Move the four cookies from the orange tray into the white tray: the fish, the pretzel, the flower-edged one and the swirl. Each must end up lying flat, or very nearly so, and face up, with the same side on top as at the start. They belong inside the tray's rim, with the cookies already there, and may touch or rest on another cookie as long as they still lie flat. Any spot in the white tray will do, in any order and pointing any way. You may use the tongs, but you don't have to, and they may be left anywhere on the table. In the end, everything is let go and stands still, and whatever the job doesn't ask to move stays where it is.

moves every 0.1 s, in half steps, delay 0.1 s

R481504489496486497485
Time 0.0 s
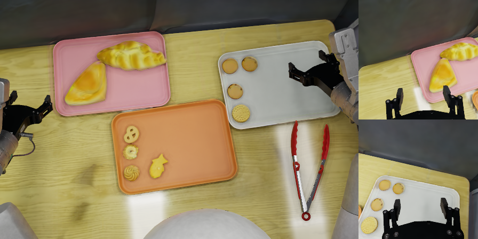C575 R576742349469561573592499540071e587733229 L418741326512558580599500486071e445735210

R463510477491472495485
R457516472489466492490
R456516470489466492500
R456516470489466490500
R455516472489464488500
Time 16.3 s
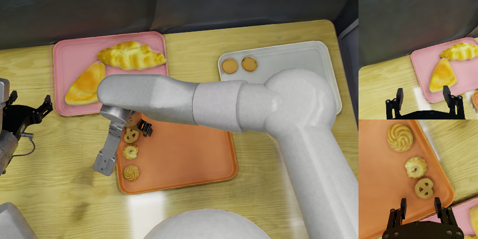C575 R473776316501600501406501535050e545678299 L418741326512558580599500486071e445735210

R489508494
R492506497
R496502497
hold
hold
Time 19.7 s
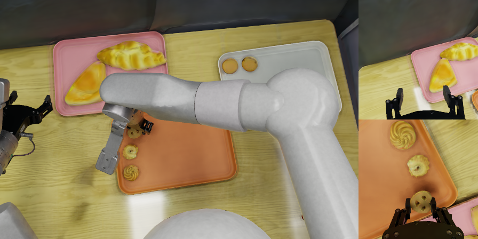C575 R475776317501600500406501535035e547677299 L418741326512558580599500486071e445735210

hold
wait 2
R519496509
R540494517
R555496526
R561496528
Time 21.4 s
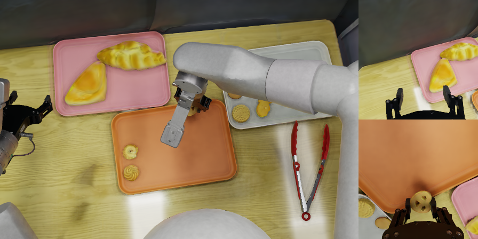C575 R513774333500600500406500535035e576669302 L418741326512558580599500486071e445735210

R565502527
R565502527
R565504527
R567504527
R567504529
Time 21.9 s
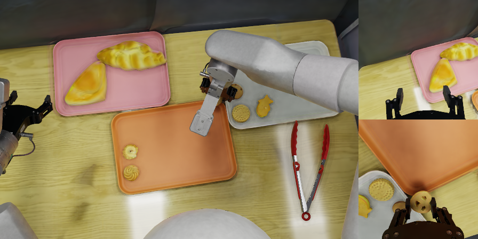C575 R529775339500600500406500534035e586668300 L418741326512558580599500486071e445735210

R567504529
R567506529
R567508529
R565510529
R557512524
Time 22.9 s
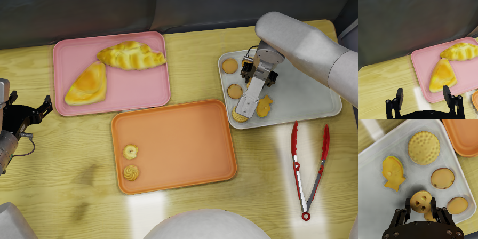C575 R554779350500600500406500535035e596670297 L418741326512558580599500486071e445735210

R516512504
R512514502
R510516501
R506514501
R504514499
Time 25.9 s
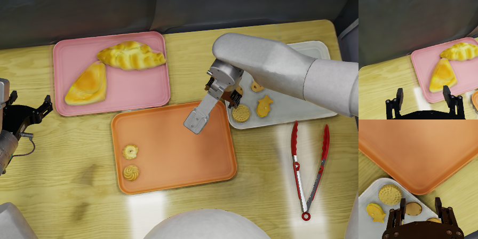C575 R524773333501600500418500557052e587670300 L418741326512558580599500486071e445735210

R435498461500508500500
R433498461498508502500
R433498461498510502500
R435498461500510500500
R435498459500510500500
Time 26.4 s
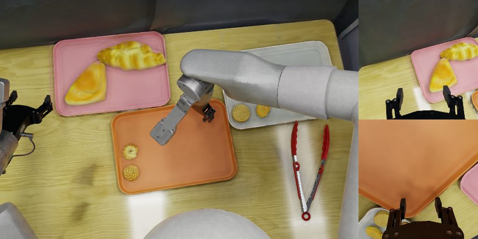C575 R509773325501600501425500566052e577673302 L418741326512558580599500486071e445735210

R433500459498510502500
R433500459498510502500
R435502461500510500500
R434502463500510502500
R434502463498512502500
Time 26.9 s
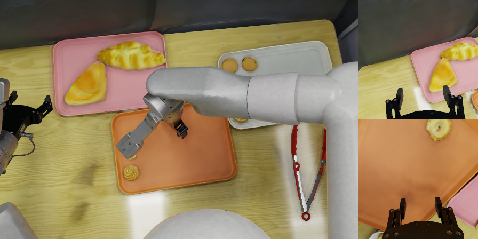C575 R493774315501600500432500573052e565676302 L418741326512558580599500486071e445735210

R436502463498512500500e444510495
R435504461500510500500
R442504466500508500500
R461502475498506502500
R468502482500506502500
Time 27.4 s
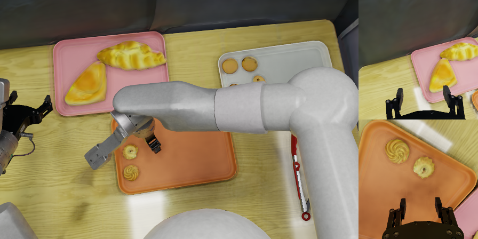C575 R480774308501600500438500579052e554679300 L418741326512558580599500486071e445735210

R470504484500506500500
R470504480498504500500
R478502485
R481502489500504502500
R485502492
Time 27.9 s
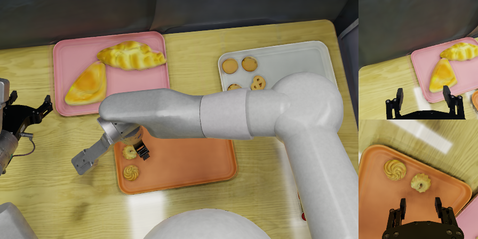C575 R474775305500600501441500581052e549681299 L418741326512558580599500486071e445735210

R487504490498504500500
R487502490
R491500493
R493504495
R493506495500502500500
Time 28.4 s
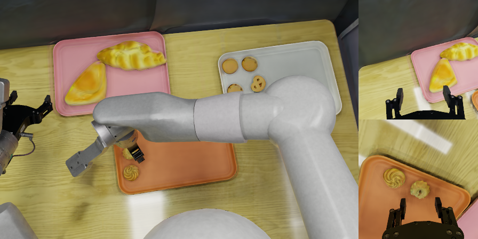C575 R472776304501600500443500582052e547682298 L418741326512558580599500486071e445735210

R493504493
R497502496
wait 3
R500504500
R502510498
R502514498
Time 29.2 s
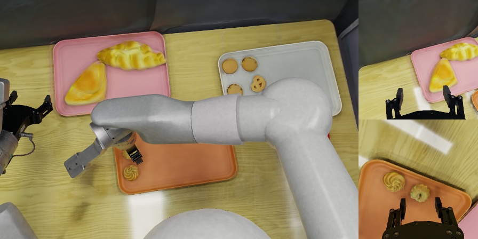C575 R471778303501600500443500582052e546684297 L418741326512558580599500486071e445735210

R502514498
R502514498
R500514498
R500514498
R500514498
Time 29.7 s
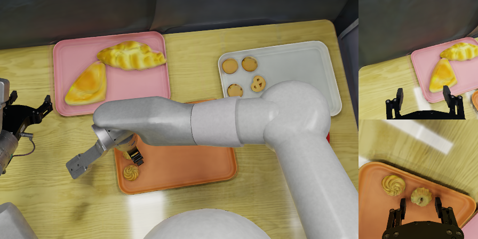C575 R472781303501600500443500582052e546686296 L418741326512558580599500486071e445735210

R500514498
R500512500
R500512500e505518495
R500512500e505520495
R501514492
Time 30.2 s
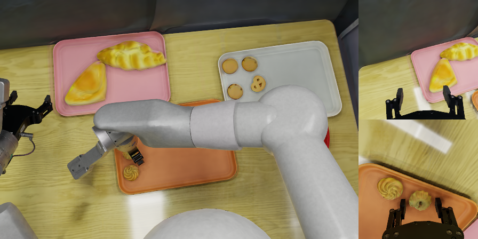C575 R471784304501600501443500582052e545688296 L418741326512558580599500486071e445735210

R503516494
R500500500
hold
hold
hold
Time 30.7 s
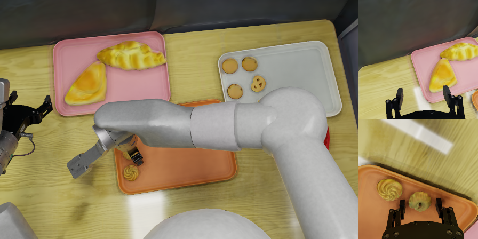C575 R471784304500600500443500582054e545689295 L418741326512558580599500486071e445735210

R500500500500500500465
R500500500500500500465
R500500502502500500476
R502500500500500500480
R502486500500500500480
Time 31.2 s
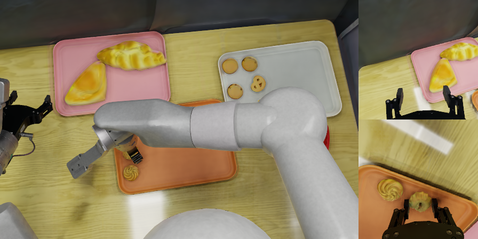C575 R471783304501600500443500582040e546688296 L418741326512558580599500486071e445735210

R500470500500500500480
R509456505
R519450511
R515468512
R503486506
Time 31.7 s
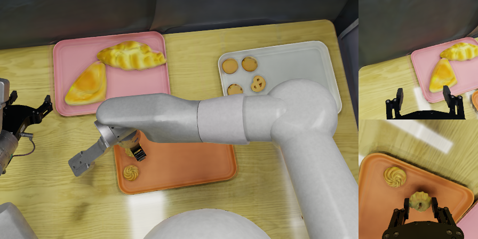C575 R474776306501600501443500582040e549685298 L418741326512558580599500486071e445735210

R498496498
R499496496
R499496496
hold
hold
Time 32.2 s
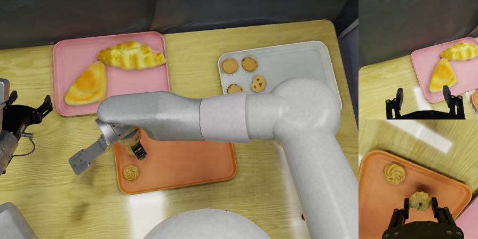C575 R475775305500600500443500582040e552683299 L418741326512558580599500486071e445735210

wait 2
R521498509
R542496518
R557496528
R562498531
R566500531
R566500531
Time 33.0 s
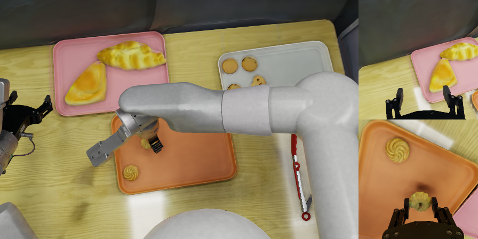C575 R489774311500600499443501582040e563681301 L418741326512558580599500486071e445735210

R566500531
R566500531
R566500531
R566500531
R566500531
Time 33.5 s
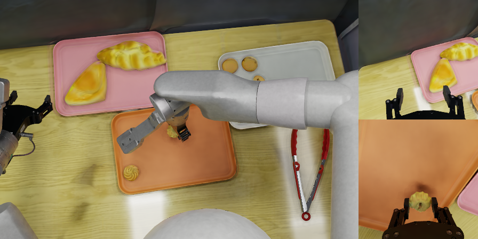C575 R503774317500600499443501582040e576678301 L418741326512558580599500486071e445735210

R566500531
R567502529
R567502529
R567502529
R567502529
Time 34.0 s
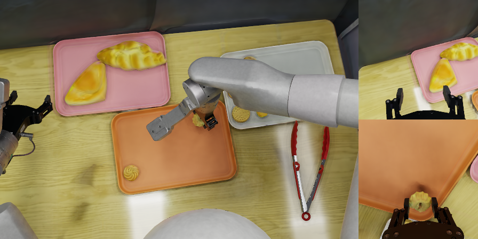C575 R519774325500600500443500582040e588676299 L418741326512558580599500486071e445735210

R567502529
R567502529
R569504529
R569504529
R568504531
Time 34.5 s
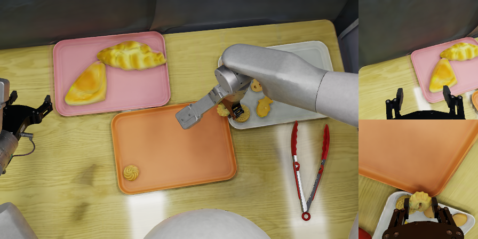C575 R537775332500600500443500582040e599673295 L418741326512558580599500486071e445735210

R568504531
R570506532
R569506529
R569508529
R569508529
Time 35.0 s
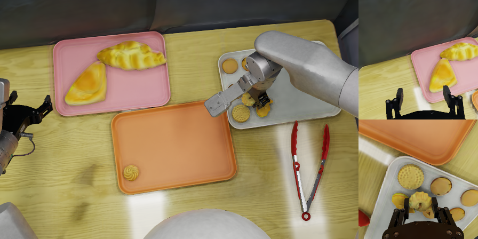C575 R553776339500600500443500582040e605672291 L418741326512558580599500486071e445735210

R569512529
R561512526
R542510516
R535512513
R533514512
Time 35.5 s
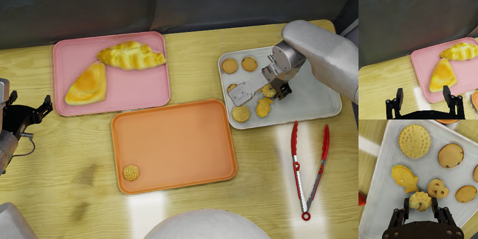C575 R564778345500600500443500582040e608672290 L418741326512558580599500486071e445735210

R533514510
R524512505
R518514504
R514516504
R510516501
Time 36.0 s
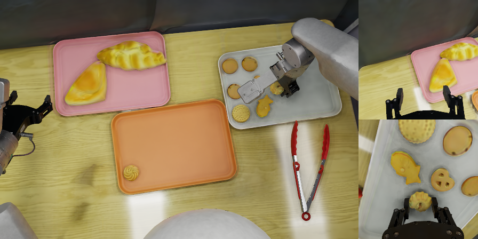C575 R568780346500600500444500583040e608673289 L418741326512558580599500486071e445735210

R508514501
R506516499
R504518499
R502514498
R502506498
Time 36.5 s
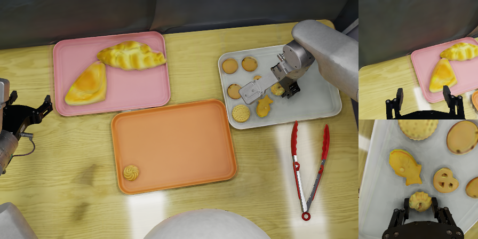C575 R569783346500600500444500583040e608674289 L418741326512558580599500486071e445735210

R502504498
R502504500
R502504500
R502504498
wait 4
R500498500500500500515
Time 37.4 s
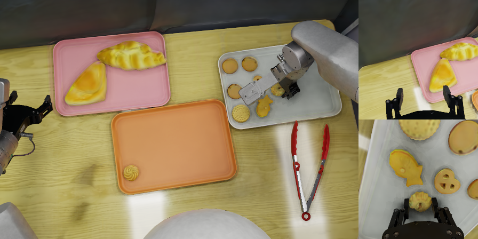C575 R569783346500600500443500582040e608674289 L418741326512558580599500486071e445735210

R500496500500500500515
R496474497500502500512
R491454495
R465458487
R445470476502504502500
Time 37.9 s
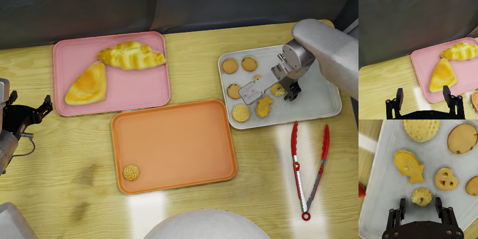C575 R566777344501600500445501584053e608672289 L418741326512558580599500486071e445735210

R436482465
R436486465500504500500
R434488465
R432488465500502502500
R432490465500504502500
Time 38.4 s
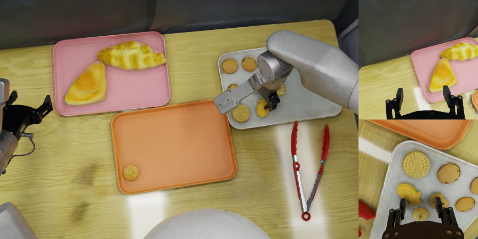C575 R552775335501600500448501586053e606672291 L418741326512558580599500486071e445735210

R432492465
R432494463500502502500
R432496463500504502500
R435496461
R433496461500502502500
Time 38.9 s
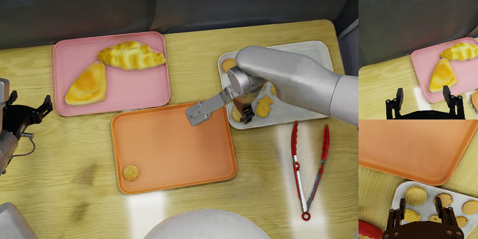C575 R536774327501600501452500588053e600673294 L418741326512558580599500486071e445735210

R433496461500504502500
R433496461
R433498461498502500500
R433498461498504500500
R433498461
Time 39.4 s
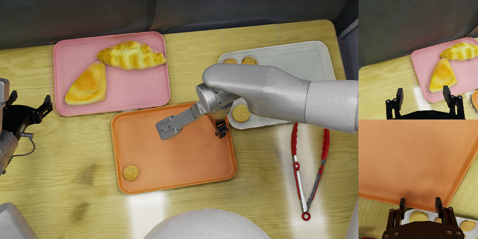C575 R519773317501600500456500590053e590677298 L418741326512558580599500486071e445735210

R435498461500502502500
R433500459500504502500
R433500459
R433500459498502502500
R434500463500504500500
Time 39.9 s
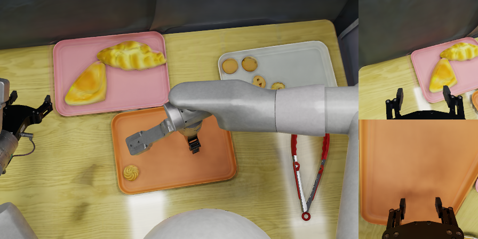C575 R503773308501600501459500591053e577682300 L418741326512558580599500486071e445735210

R435502461500504500500
R433502459498504502500
R435502461
R435502461498504500500
R437504461500506500500
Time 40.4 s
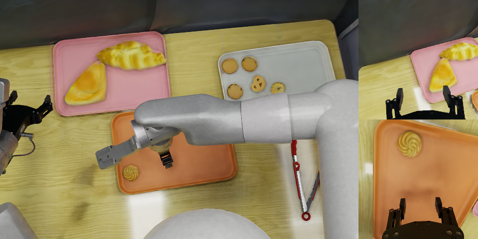C575 R488774299500600499463501593053e565685300 L418741326512558580599500486071e445735210

R443502470
R463496491
R469498490502500500500
R472502486
R474502486500502500500
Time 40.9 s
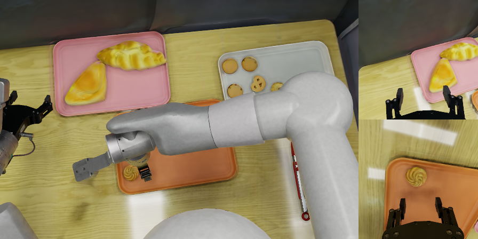C575 R478775293500600500465500594053e552681300 L418741326512558580599500486071e445735210

R479502491
R485502494
R487502492
R489502492500502498500
R489502494e480488497
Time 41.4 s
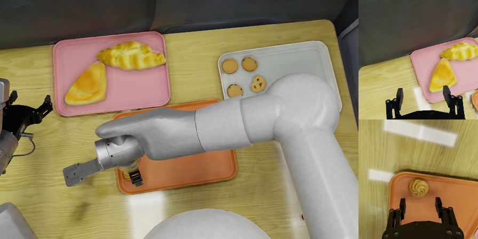C575 R474776290500600499466501594053e547681298 L418741326512558580599500486071e445735210

R492500499
R492502499
R492506497
R494506497
R498502498e494488501
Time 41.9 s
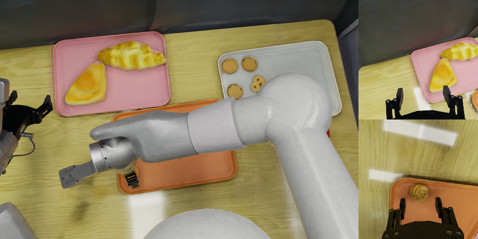C575 R472777290501600500466500594053e544680298 L418741326512558580599500486071e445735210

Re496486501
R499496504
hold
hold
hold
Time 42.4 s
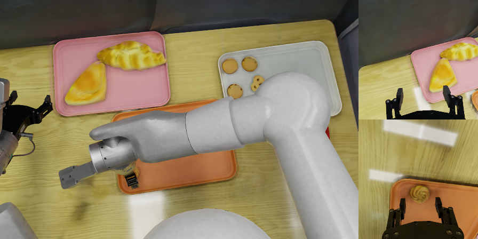C575 R472777290501600500466500594053e544679298 L418741326512558580599500486071e445735210

R500504498
R502510498
R504514497
R504514497
R502514500
R502516502e494492499
R502516500e492490499
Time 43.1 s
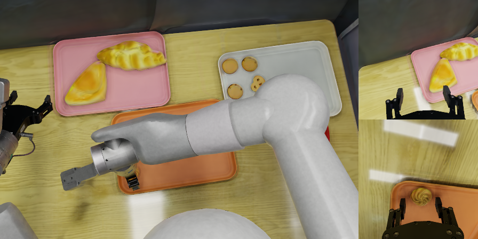C575 R472780288501600499467501594053e543680297 L418741326512558580599500486071e445735210

R501512506
R501514504
R500512502
R500512500
R500512500
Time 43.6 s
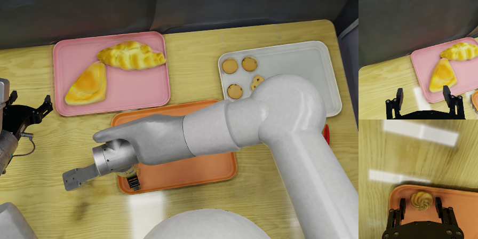C575 R472783289501600500466500594053e542680297 L418741326512558580599500486071e445735210

R502514500
R500514500e492496499
R500500500
R500500500500500500500
hold
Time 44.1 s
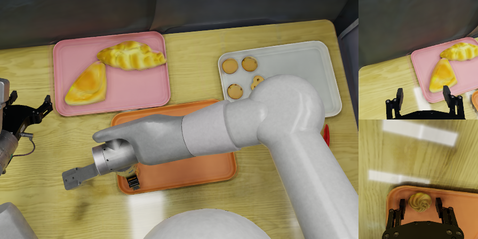C575 R472784290501600500467500594054e542680297 L418741326512558580599500486071e445735210

hold
hold
hold
R500500500500500500466
R500500500500500500466
R500500500500500500477
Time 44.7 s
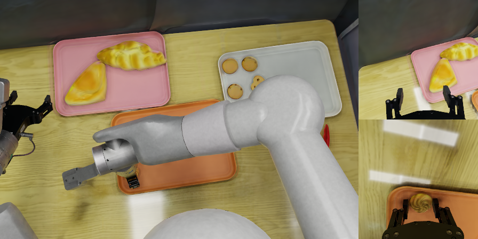C575 R472784290501600500467500594039e542680297 L418741326512558580599500486071e445735210

R500500500500500500481
R500484500500500500481
R500470500500500500481
R511458508
R523454511e522452517
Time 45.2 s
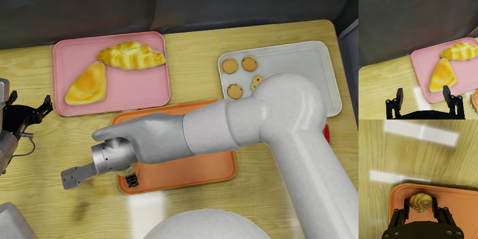C575 R473778289501600499467501595039e543678298 L418741326512558580599500486071e445735210

R517470510e513464512
R507488511
hold
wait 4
R521498511
R544496520
